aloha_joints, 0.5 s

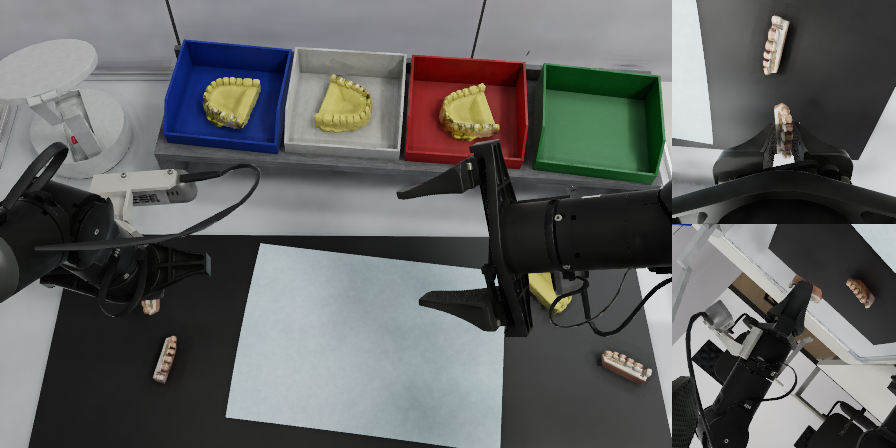R joints 14 85 -45 74 54 18, 277 -77 222, 19 84 -50, -76 -20 -62, 92. L joints -17 97 -53 2 40 -22, 309 206 78, 18 -4 -98, -3 100 -5, 15. Camera 1 -1 770, 48 0 -88, -2 -100 -1
[-0.291, 1.688, -0.918, 0.038, 0.694, -0.379, 0.15, 0.245, 1.476, -0.785, 1.300, 0.941, 0.321, 0.92]

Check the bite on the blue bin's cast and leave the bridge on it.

[-0.588, 1.525, -0.694, 0.123, 0.056, -0.644, 0.00, 0.245, 1.476, -0.785, 1.300, 0.941, 0.321, 0.92]
